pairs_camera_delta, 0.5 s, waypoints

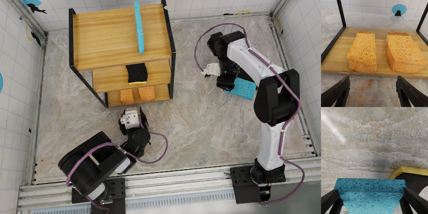R 290 -101 884, 33 41 85, 34 -89 30, 67. L -112 16 857, -13 -81 58, 98 -17 -2, 60. Camera 873, -1 -32 -95

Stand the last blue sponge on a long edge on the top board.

R: position x=-32 y=+16 z=-58 rotation rx=+0.5 ry=-4.7 rz=+15.9 grip=-11 | L: position x=+27 y=+36 z=-28 rotation rx=+2.9 ry=+6.7 rz=-0.9 grip=-1
